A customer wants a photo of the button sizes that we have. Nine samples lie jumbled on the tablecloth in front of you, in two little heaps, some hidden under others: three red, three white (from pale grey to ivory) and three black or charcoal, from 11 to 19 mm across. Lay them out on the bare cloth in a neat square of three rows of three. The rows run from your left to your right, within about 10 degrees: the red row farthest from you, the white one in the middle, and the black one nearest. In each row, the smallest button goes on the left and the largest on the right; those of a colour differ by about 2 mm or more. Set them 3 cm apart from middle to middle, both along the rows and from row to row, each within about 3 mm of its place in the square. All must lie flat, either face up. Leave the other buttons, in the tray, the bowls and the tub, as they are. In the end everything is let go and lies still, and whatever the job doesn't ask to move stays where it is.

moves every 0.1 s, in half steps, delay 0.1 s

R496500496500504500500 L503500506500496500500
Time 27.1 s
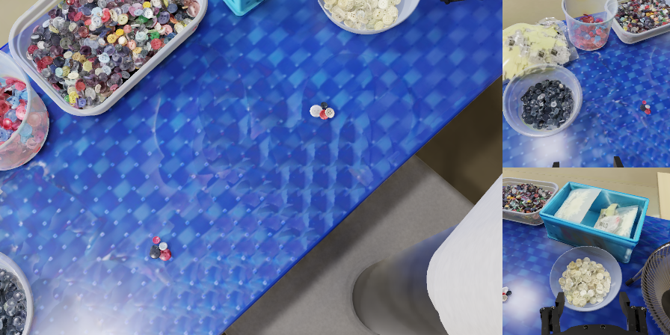C577 R561705366428558538548502588070e643619285 L439704230478582553591498542071e533627183

R492500491500506500500 L507500510500492500500
R482500478500512500500 L514500523500484500500
R475500471499518499500 L521502530500478500500
R463502458496524496500 L529504544497472497500
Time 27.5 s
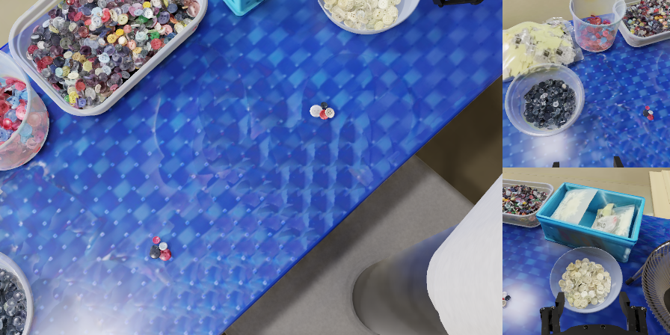C577 R559705364431558543554501584070e641619282 L440704232473582550587498549071e536628186

R457504455493526493500 L533506549493468496500
R449510447486530488500e468504458 L537510562493464493500
R446516444482532484500e464510468 L538516569492460491500e538510563
R436522436478532483500 L539524576490460487500e525512570
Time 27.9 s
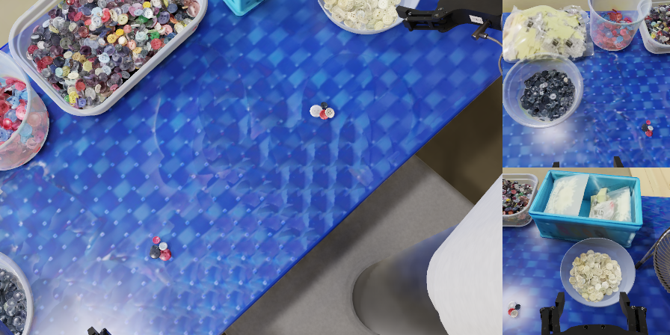C577 R551709354450569552572501569070e632621271 L447707242464587534568500573071e547631200

R433526439475534483500 L544532577489462483500
R431530439471534484500e408536480 L539536581490460481500
R432534441468534481500e418542510 L541540583491460479500
R433540442465528481500 L541544574491466476500
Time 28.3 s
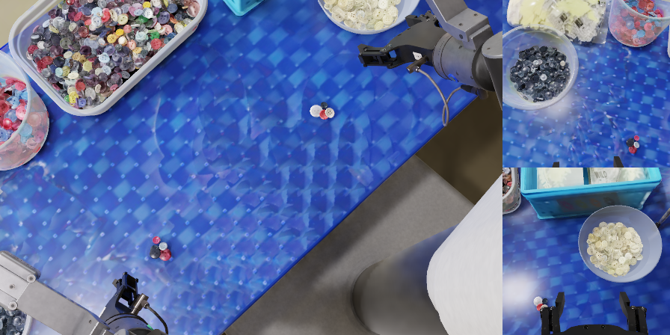C577 R541716341475586545588500548070e617627267 L455715255469594515543500590071e548634214

R429540446464524485500 L538546572489470474500
R440540455465520487500e434544561 L534546564491476476500
R447538462468516487500 L528542561492480477500
R458536474471510487500 L523540547493486479500
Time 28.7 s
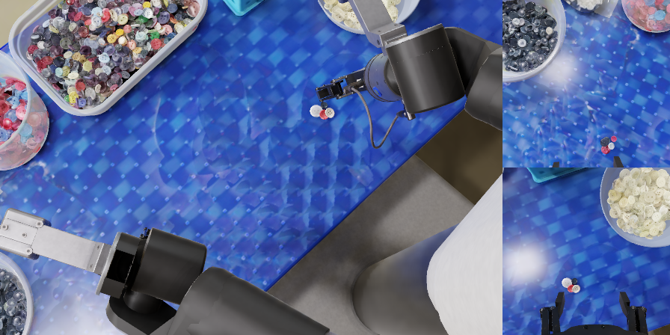C577 R531725329492597523594500533070e603635276 L463725266485599504524500597071e539637223

R461534477471506489500e442522558 L518538541495494480500
R475530488475502491500 L512534527496498482500
R486526500480498491500 L507528519496500484500
R493518501486500494500 L501518507497498489500e459504501
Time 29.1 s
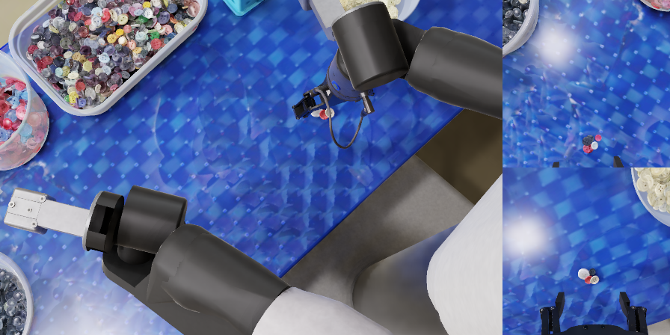C577 R526731325498600506595500531070e594638285 L466731272496600500521501598071e531638229

R493512501490500496500e496508542 L500512506499500493500e465506487
R499506501e508508534 L493506493
R505502511
R501500504
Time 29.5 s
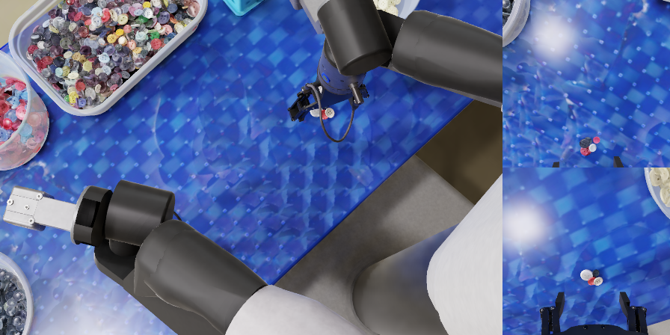C577 R525733325501600499595500531070e592639290 L466733272500600499521501598071e526639229

hold
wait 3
R501502501503492503460 L499504501500488500460
R503504503504482504460 L497508500500478500460
R507506502506462506461 L497512503501460499463
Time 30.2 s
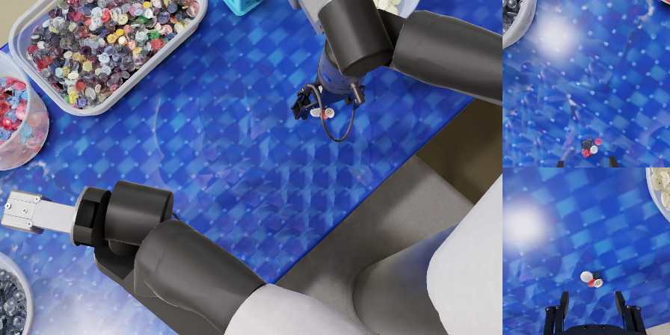C577 R525734325499600501593500536040e595640294 L466734272500600499514501599040e526639230

R506508503507448510480e562504573 L496516504501446499481e494498523
R510512504511434512492e573498596 L496518504501442499492e486498514
R514514512515426513500 L493520498499444499500
R510512507515424513500 L493514498499456499500
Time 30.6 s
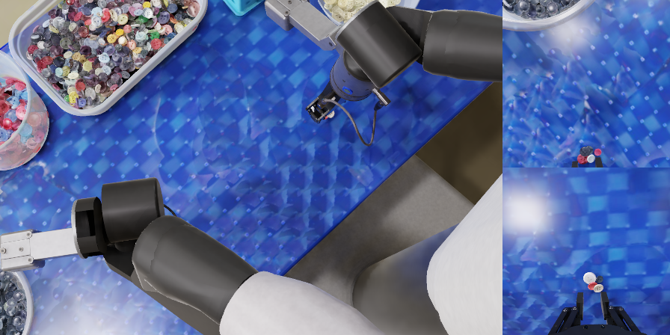C577 R525735325490599504573505568021e604639305 L464737272501600500479500598022e525638234

R511510509514424512500 L498510504500470500500
R510508507513430510500 L500506503500486500500e486504486
R508508511513438510500 Le485504476
R504506507508456509500 L497500494
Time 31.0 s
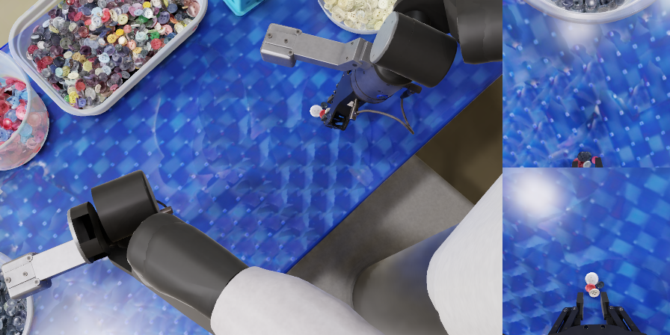C577 R527738325478598505530502595021e611635323 L464738274501600500461500592022e523638234

R504504507506470506500 L503502494
R500500503503486503500 L503502497
Le493502484
Le493502484
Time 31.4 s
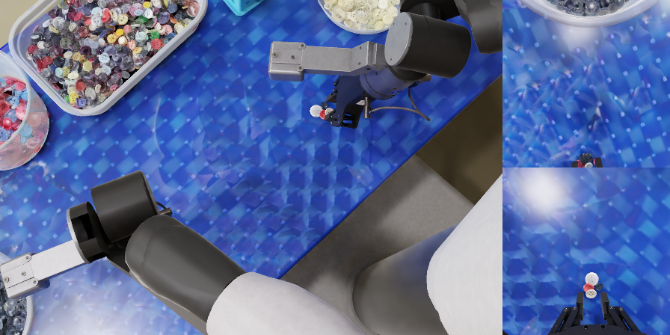C577 R527739326474597504513500599021e612632331 L464738273501600500461500592022e522639232

L500500494
hold
hold
hold
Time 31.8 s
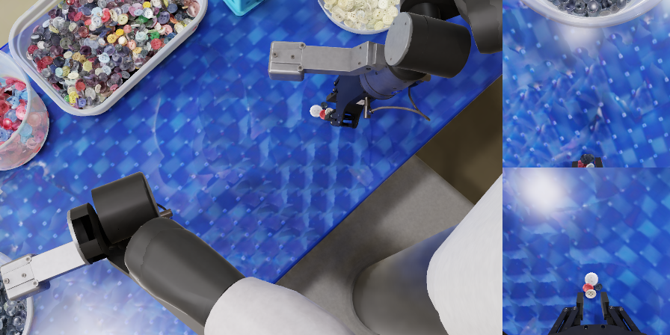C577 R527739326474597504513500599021e612632331 L464739272501600499462501592022e521639231

hold
hold
hold
hold
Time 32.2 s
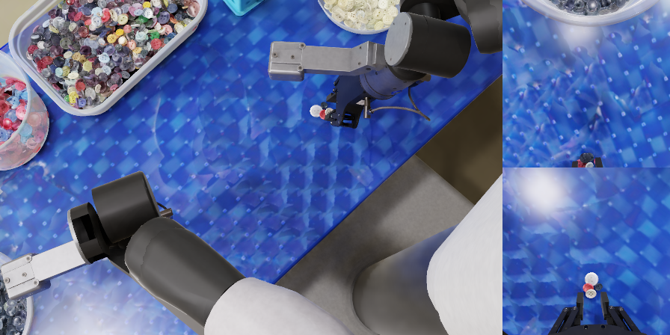C577 R527739326474597504513500599021e612632331 L464738273501600499462501592022e521639231

hold
R500506500 L500506500
R500512500 L500512500
R501516499 L500514500
R500516497 L497512500e476502478
R500512497 L497510500e472502474
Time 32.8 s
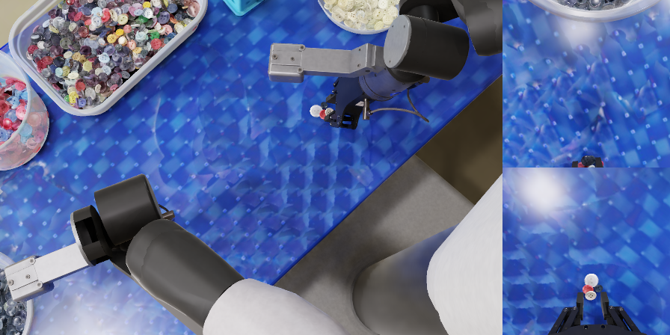C577 R527741326474597504513499599021e611632331 L465741273502600500460500592022e520639230

R500510497 L494510494
R500508500 L497506500
R500506500 L497504503
R500506500 L497504503e482500484
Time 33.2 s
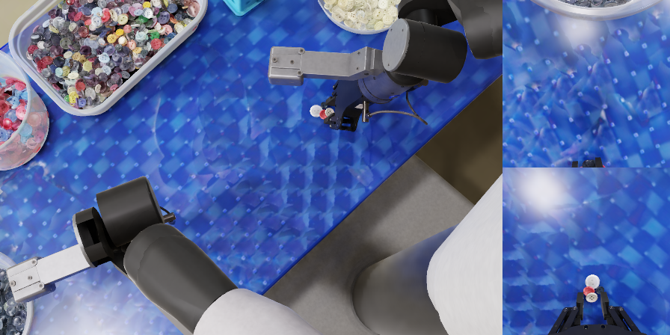C577 R527742326474597504513499599021e611633330 L464742272501600499462501592022e516639227

R500506497 L499504501e479500481
R501504499500500500495 L494502497499502501495
R500502500500500500495 L497502497499500501495
R500502500500500500488 L499502499500500500488
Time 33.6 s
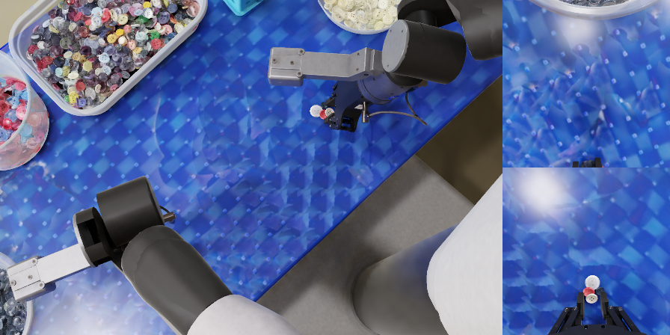C577 R527743326474597504513499599019e610633330 L464743272501600500461501592019e514639225

R500502500500500500491 L500500500500500500491e493500493
R501500499500500500495 L500500500500500500495
R501500499500500500495 L499500501500500500495
R500500500500500500495 L499500501500500500495
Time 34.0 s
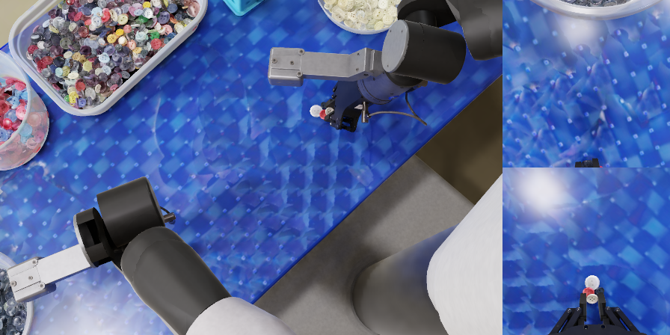C577 R527743326474597504513499599014e610633330 L464743272501600499461501592014e514639224

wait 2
R500492500 L501492501
R500484500 L500484500
R500476500 L500476500
R503472500 L501472499
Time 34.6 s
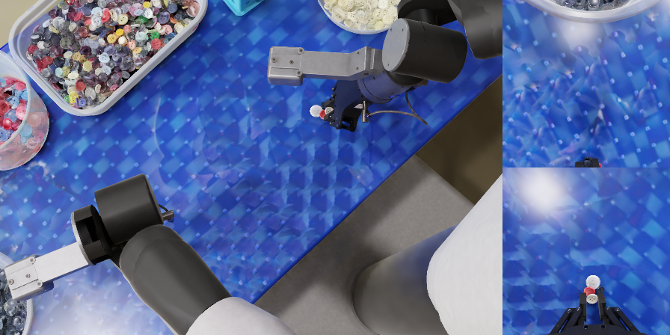C577 R527740326474597504513499599014e611632330 L464740272501600499461501592014e514639224

R501482501 L500482500e495500480
R501494501 L500494500e490500484
L497500494
hold
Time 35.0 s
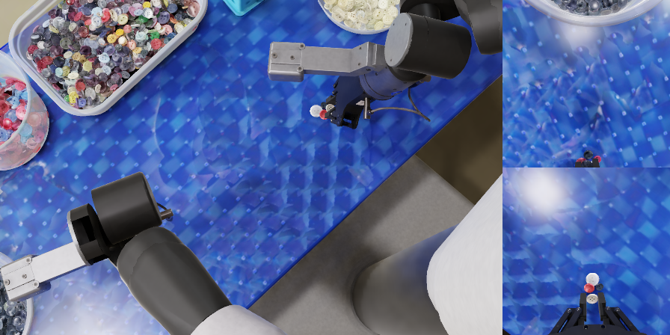C577 R527738326474596504513499599014e612632331 L464738272501600500461501592014e514639222

hold
hold
L511498506500504500490
L522500512500508500490
L546500525500516500504
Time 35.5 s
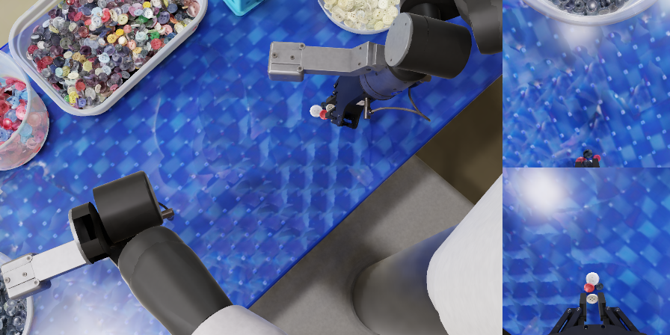C577 R527738326474597504513499599014e613632331 L465738273501600499463501593014e515639221

L566500537500522500500
L587498550501528499490e517502495
L596498554501532499490e514500497
L604498556500536500504
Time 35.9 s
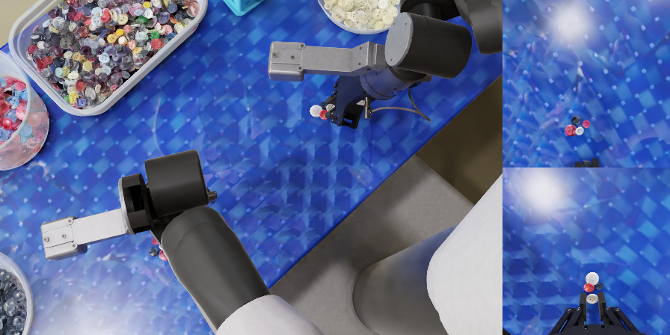C577 R527738326474597504513499599014e613632331 L480737282501600500481500598014e519640222

L608498557499538499500
L609498562500536497490
L602498557500534500490
L590508550500530500504e501498527
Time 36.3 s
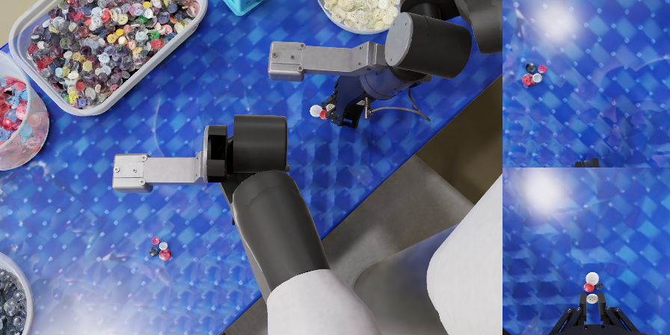C577 R527738326474597504513499599014e613632331 L500737293500600499506501600014e522640225

L580518545501528499500e491498531
L547524532500520500490
L533524523500514500490
L515518513500506500504
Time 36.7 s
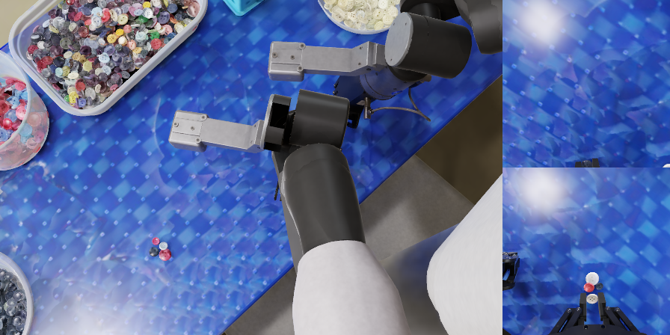C577 R527738326474597504513499599014e613632331 L512741300501600499520501598014e522639230

L506514506e479498509
L498506504501500501490e479500504
L492502500
L497500500500500500504
